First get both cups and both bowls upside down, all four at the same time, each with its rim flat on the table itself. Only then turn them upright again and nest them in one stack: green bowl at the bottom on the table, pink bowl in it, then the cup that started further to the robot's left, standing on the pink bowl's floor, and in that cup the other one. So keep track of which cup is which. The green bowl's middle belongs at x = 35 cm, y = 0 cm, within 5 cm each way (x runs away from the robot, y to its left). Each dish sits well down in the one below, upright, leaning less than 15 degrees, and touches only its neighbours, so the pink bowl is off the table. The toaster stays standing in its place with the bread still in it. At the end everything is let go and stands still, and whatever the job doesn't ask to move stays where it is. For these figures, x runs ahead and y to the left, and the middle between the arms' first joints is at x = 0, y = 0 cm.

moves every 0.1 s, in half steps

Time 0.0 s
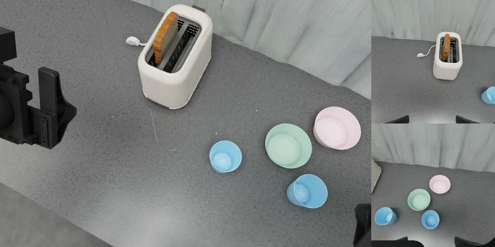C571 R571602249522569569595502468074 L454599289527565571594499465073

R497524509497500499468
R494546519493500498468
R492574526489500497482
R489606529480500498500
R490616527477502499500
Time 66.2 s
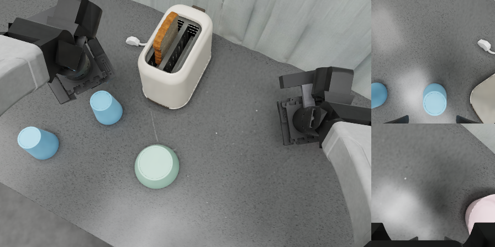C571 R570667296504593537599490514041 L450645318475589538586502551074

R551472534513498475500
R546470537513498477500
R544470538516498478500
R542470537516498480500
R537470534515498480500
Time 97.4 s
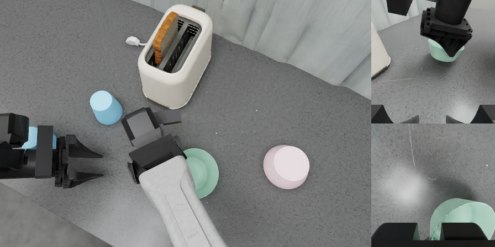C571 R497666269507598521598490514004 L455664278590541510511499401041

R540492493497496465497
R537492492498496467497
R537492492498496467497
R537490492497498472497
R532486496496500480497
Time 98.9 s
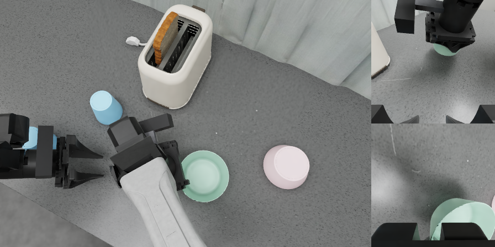C571 R502666267529593521593467518004 L455665278590542510511498401041

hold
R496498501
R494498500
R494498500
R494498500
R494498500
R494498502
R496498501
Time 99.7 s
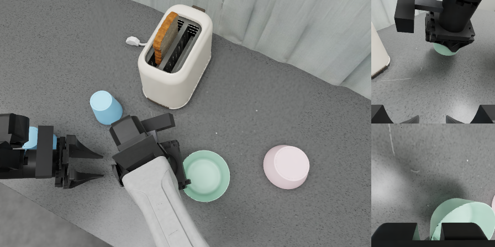C571 R502666267529594520593468518004 L455665278590542510511498401041

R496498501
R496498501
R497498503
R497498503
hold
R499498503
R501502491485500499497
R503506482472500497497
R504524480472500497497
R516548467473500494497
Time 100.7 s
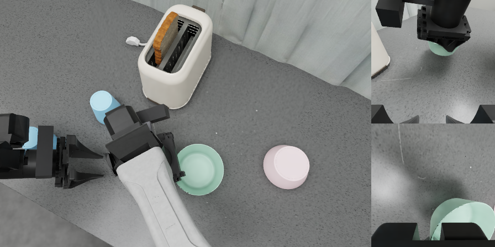C571 R499665270526595518594471519004 L455665278590542510511498401041

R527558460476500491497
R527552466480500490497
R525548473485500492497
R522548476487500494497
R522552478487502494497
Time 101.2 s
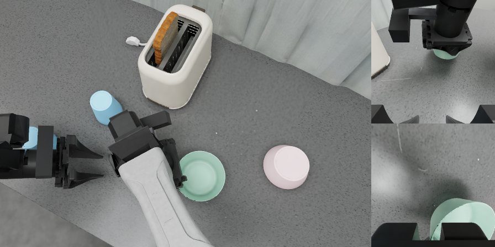C571 R500669267527595513593471521004 L455665278590542510511498401041

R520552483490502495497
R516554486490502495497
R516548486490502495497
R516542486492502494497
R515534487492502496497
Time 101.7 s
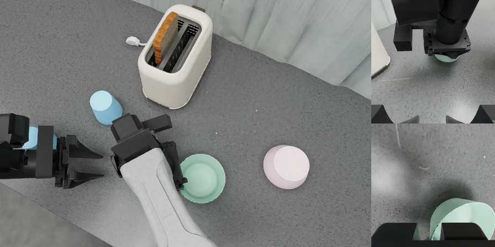C571 R501672266528595511593470522004 L455665278590542510511498401041

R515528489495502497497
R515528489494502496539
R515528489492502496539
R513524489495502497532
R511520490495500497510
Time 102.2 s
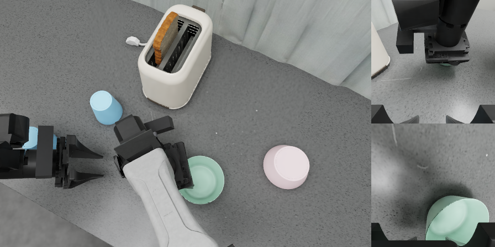C571 R502674265529595509593470521044 L455665278590542510511498401041

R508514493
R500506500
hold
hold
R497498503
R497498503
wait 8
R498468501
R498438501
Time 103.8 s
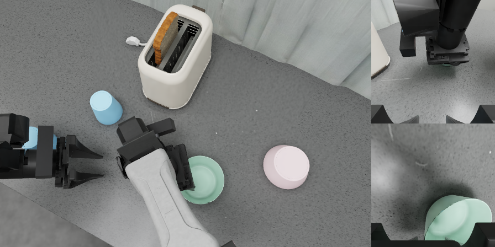C571 R502675265529595509593470522042 L455665278590542510511498401041

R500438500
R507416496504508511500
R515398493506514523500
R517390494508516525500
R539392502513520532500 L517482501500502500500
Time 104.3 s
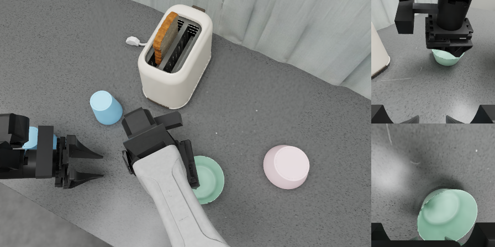C571 R504665266522597509596477517042 L455665278590542510511498401041

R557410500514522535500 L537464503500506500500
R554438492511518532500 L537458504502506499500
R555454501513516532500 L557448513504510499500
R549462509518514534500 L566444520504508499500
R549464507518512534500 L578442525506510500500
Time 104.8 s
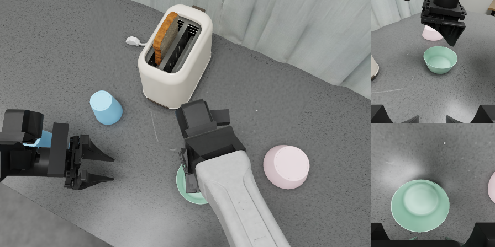C571 R518659264506599509600494502042 L464661275591542501504494400041

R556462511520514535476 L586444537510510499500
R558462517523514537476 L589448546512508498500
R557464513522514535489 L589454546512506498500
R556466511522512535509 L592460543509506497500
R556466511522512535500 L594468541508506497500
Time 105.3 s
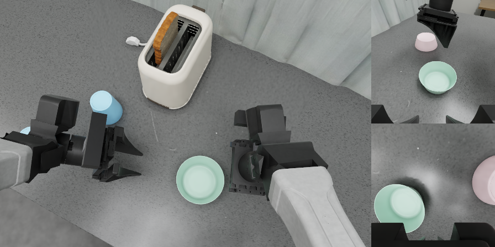C571 R532658264487598516598515489018 L481656277590543493494496400041

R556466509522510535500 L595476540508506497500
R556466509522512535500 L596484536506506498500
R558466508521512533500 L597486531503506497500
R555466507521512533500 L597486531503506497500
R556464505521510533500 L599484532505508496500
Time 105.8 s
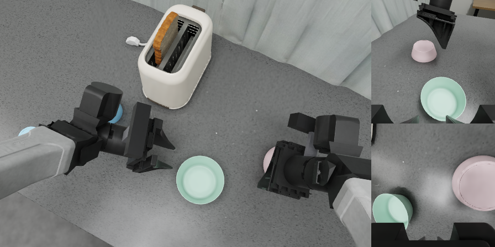C571 R547658266470592526591536478018 L498656281589543486487497401041

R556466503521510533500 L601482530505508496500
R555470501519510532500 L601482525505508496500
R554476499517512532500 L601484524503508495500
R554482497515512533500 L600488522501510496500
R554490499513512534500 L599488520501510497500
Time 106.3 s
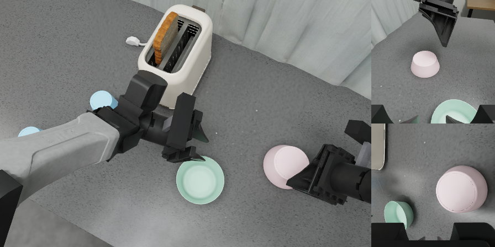C571 R561655266457581539579555473018 L517655285588542480478499402041

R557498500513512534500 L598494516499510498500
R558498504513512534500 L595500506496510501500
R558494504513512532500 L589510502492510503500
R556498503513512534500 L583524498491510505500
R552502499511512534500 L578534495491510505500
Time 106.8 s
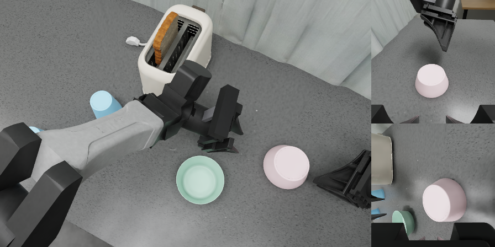C571 R576657268448568552564571470018 L536657289587541474470503405041

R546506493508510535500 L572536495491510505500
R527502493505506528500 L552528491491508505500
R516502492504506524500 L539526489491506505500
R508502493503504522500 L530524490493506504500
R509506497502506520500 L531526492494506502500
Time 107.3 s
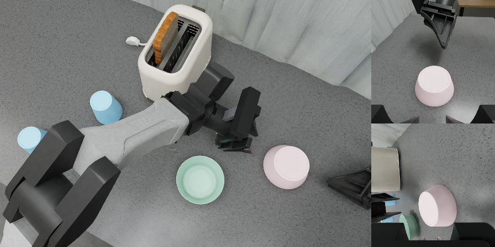C571 R583661268442558558552580471018 L545663290586542470466501406041

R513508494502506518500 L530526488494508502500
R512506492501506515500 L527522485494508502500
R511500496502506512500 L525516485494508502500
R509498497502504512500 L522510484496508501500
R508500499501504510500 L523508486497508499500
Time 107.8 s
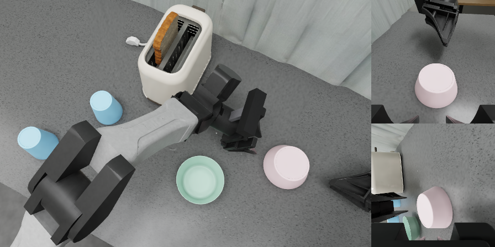C571 R586663268440553560545584471018 L548668291584543468465499406041

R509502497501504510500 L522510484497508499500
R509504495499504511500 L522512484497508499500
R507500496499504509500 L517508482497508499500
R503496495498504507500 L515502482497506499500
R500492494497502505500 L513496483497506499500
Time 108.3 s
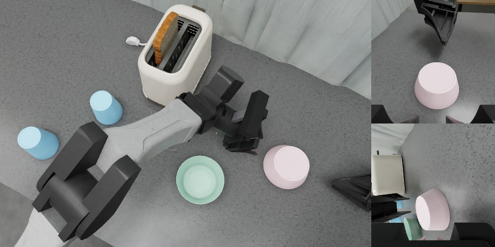C571 R587665268440550562542586471018 L549670291584543467464499407041

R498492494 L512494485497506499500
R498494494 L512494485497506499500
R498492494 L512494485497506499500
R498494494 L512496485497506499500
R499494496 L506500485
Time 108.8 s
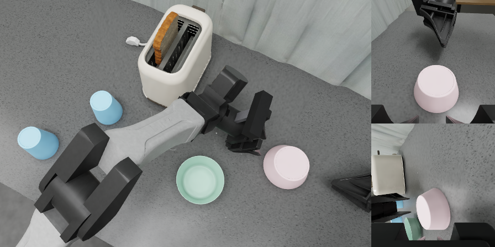C571 R587664267439550562541586471018 L551669290584543466462499407041

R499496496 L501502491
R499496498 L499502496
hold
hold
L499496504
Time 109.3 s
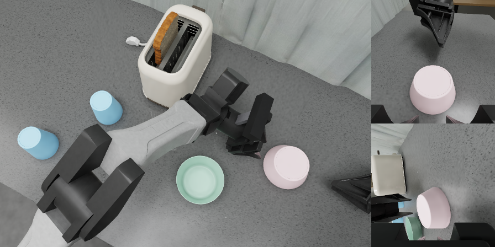C571 R587664267439550562540586470018 L551670288583543464461497408041

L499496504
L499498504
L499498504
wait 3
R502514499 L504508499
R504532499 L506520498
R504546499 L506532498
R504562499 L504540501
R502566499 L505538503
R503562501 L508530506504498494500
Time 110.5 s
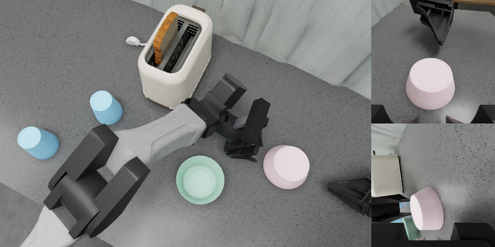C571 R587670266439550561539587468018 L550676287582543463461495408041

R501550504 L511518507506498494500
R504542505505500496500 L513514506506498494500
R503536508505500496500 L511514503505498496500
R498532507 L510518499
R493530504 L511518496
